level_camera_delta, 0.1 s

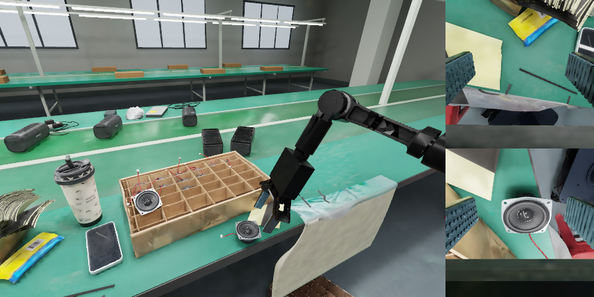R 112 432 448, -37 93 -4, 11 0 -99, 82. L -494 301 251, -1 96 28, 76 -18 62, 84. Base. Camera 495, 0 43 90, 100 -1 0

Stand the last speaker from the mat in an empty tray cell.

R498503496500499500502 L500500500500500500500 B500500500
